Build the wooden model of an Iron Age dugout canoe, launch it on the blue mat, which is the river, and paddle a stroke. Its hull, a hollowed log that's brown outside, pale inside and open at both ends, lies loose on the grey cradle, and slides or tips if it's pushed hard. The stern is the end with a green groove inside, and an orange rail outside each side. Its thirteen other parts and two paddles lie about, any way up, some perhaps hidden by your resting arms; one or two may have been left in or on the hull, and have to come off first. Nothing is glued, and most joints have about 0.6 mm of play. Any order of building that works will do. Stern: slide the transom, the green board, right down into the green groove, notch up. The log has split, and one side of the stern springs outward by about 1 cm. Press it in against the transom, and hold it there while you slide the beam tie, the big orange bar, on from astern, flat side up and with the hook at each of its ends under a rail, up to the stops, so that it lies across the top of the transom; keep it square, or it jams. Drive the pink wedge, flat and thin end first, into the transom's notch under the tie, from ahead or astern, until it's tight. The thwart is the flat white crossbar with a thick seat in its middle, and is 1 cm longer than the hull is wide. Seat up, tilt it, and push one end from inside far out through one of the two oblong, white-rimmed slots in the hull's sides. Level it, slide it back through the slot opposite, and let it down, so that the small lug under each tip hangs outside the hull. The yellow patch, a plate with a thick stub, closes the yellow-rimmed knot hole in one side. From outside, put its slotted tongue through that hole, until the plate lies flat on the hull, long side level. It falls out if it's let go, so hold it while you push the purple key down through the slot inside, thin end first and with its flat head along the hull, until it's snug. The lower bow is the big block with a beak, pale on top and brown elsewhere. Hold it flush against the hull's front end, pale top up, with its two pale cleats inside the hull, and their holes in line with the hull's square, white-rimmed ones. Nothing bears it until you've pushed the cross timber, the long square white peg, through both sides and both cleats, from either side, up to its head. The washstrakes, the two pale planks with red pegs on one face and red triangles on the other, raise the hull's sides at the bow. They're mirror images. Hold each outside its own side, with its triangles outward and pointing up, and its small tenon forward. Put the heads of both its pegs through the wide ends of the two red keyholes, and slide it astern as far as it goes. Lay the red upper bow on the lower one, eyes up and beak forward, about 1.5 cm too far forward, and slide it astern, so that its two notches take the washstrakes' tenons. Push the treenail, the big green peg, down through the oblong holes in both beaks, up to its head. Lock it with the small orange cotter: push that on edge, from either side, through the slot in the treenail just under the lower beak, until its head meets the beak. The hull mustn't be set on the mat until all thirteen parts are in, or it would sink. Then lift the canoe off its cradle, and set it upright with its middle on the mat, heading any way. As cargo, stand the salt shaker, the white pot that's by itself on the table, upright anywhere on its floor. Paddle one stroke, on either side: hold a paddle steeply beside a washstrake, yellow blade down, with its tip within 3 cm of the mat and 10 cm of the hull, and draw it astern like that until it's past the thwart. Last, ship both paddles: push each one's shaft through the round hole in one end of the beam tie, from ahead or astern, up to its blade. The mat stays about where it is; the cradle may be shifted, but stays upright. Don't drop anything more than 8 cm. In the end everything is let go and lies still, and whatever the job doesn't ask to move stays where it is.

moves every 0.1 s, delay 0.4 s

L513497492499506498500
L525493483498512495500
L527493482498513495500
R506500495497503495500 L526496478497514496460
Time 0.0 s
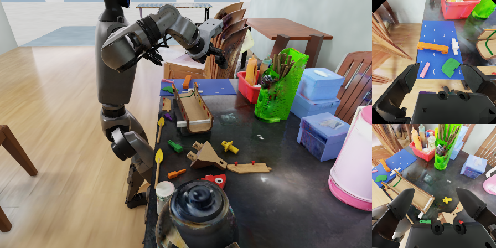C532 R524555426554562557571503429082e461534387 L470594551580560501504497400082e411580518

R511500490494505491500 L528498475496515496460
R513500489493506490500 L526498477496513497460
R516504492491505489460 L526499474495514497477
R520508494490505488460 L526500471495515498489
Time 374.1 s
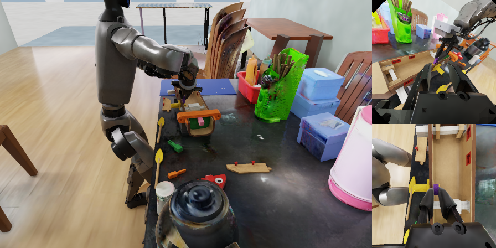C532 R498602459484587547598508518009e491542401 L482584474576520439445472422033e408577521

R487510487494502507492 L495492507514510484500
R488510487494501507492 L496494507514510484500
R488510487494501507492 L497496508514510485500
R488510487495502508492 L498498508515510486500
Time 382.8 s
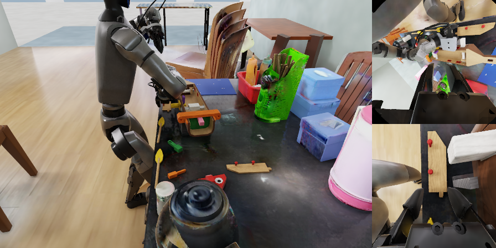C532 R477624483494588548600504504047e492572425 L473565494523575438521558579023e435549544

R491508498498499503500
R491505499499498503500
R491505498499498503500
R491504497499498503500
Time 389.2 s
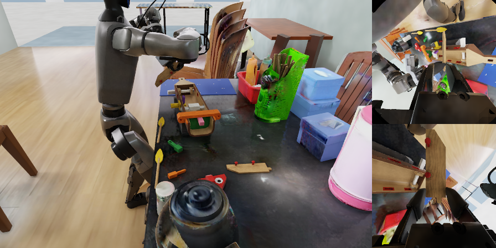C532 R489579488481582554439447559039e502539417 L474565494523575438521558579023e435550544

L504511499500500500500
L503512498
L502511499500501501500
L502510499
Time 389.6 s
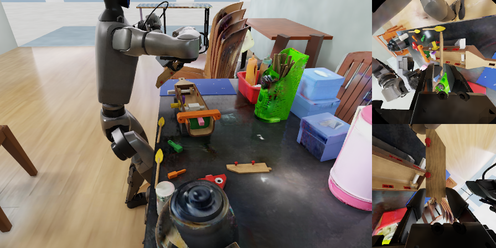C532 R488579487482583553436449557039e502539418 L475571493526575439519558579023e435555542

L501510499
L501510499500501501500
L501509499
L501506499
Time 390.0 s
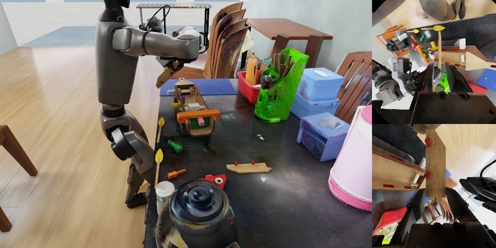C532 R489579487482583553436449558039e502539418 L476575492526575439519558579023e436558541

L500503499
hold
hold
hold
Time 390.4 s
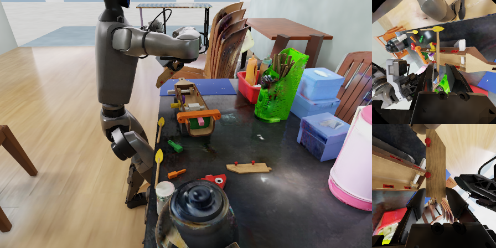C532 R489579487482583553436449558039e502539418 L477577492525575438520559579023e437560540

L499504497
L499506494499501502500
L498509491
L498510491500501503500
L500510492
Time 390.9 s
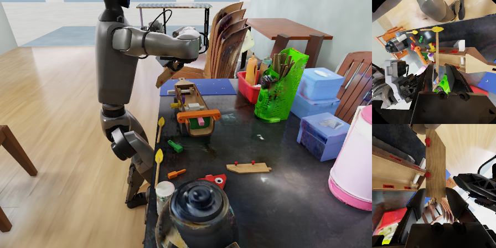C532 R489579487482583553436449558039e502539418 L477578491524575438519559579023e437561540

L501511492
L502510493
L502509494
L501508496
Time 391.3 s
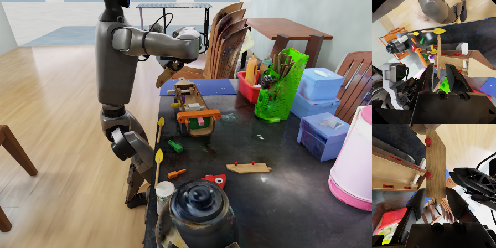C532 R488579487482583553436449558039e502539418 L477581489522574437519560578023e438563538

L501508496
L501508496
L501506497
L501505498
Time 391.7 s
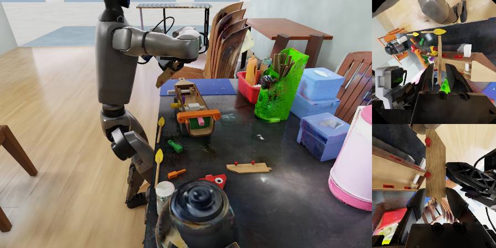C532 R488579487482583553436449558039e502539418 L477583486521575437519560578023e439566537

L500504498
L500503499
hold
hold
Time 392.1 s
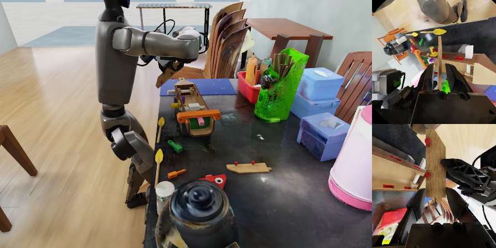C532 R488579487482583553436449558039e502539418 L478585484521575437519560578023e440568535

hold
L499500500500500500478
L499500500500500500478
L499500499500500500490
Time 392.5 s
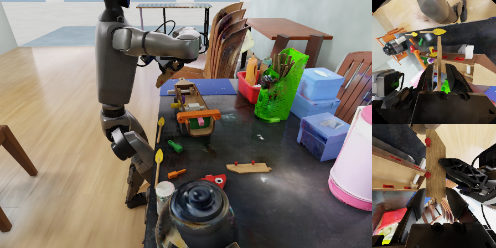C532 R488579487482583553436449558039e502539418 L478586484522575437519560578023e440568535

L500501500500500500495
L500501500500500500495
hold
hold
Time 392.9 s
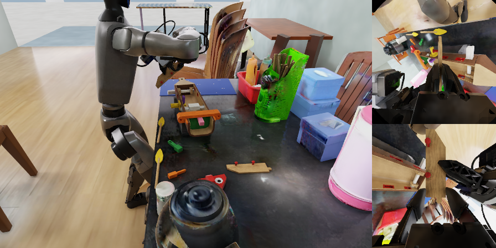C532 R488579487482583553436449558039e502539418 L478586484521575437519560578006e440568535

hold
hold
hold
R500500500500500500514
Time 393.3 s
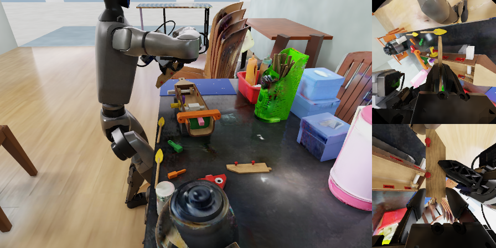C532 R489579487482583553436449558039e502539418 L478586484521575437519560577006e440569535

R500500500500499500510
R500500500500500500508
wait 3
R503492494
R505484489
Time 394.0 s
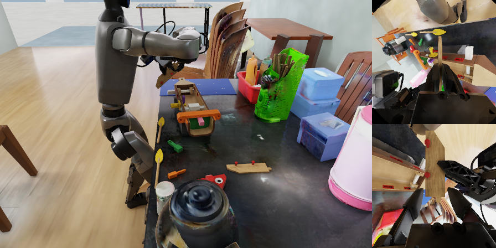C532 R488579487481583553436449558048e502539418 L478587484521575437518560578006e440569535

R505478485
R503477484
R506487486499506505500
R507497489498512509500
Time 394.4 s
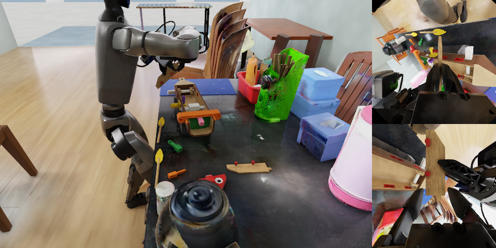C532 R489578486482583553437449558048e501538417 L478587484521575437518560578006e440569535

R509504491497517512500 L499498501498496506495
R510507491496519513500 L497496502496492512495
R509507491496519514479 L497496502494488516495
R508508491496518514479 L497497501494487517495
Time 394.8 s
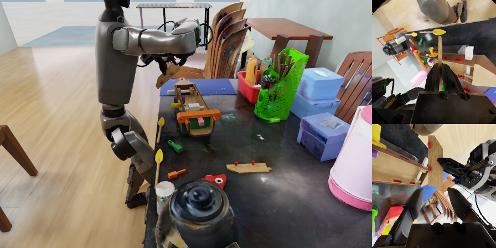C532 R491571481482583553439448560048e499534412 L478586484521575437518560578006e440568535

R508508492496518515487 L498497501494486518495
R508508492496518515500 L498498501494486518495
R509507493497518515500 L498499500494486517495
R509508492497518515500 L499500500495486517496e495492505
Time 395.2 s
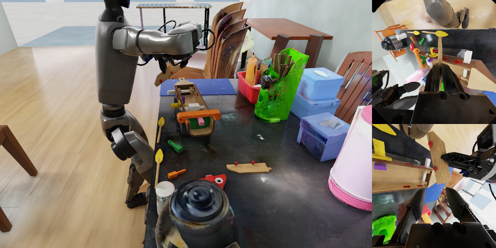C532 R494573479482582554461444573035e497534409 L477585485518574435503565576006e439567536

R509508493498518515500 L499500499496485517495e496492505
R508508493498518516500 L500500499496484517495
R508509494498518515500 L500500496495484516495
R509509494498518515500 L500501498496484516495
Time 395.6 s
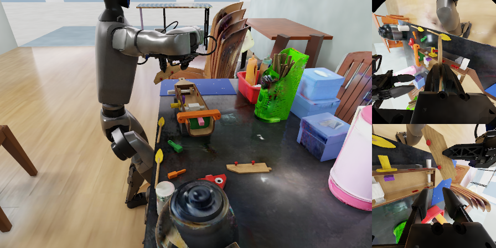C532 R497575477479581555487442581028e495534407 L477584485514573433478568569006e437565537

R509510494497518515500 L500502498496484516495
R509511494497519515500 L500503498497484516495
R509513493496519514500 L500503497497483516495
R509514492496519513500 L500503497498483516495
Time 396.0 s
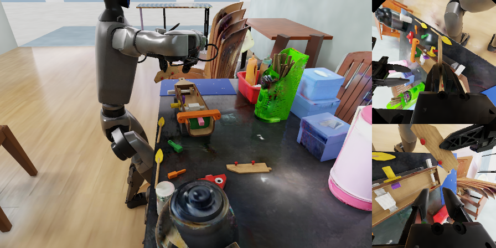C532 R499578475477579557513444582028e494535405 L477584484513572432453565559006e436563539

R510514492496519513500 L501504497498483515495e501497501
R510515491495520513500 L502504497498483515495e503498501
R510516491495520513500 L503504498498483515495
R510517490495520513500 L503505497498483515495
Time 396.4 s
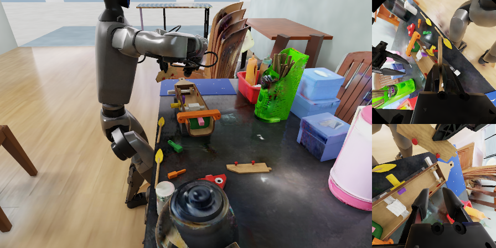C532 R502581473476577559539452578028e493535405 L478584483513571431431556545006e436564539

R511517490496519513500 L504506498499483515495
R511517490496519513500 L504507499499483514495
R511517491496519513500 L504508500500483515495
R510517491497519513500 L504510500500483515495
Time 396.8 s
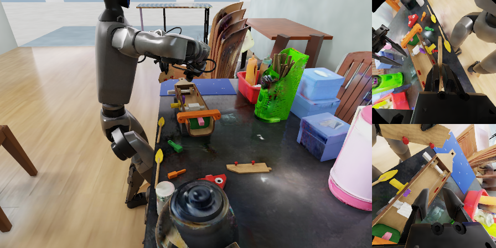C532 R505586471478577560562463569028e493536404 L478585482514572432414543528006e437563538

R510517491497518513500 L505512499502483515495
R510517490497518514500 L504514499503483515495
R510516491498518513500 L504516499505485515495
R509515491498517512500 L503517499506487513495
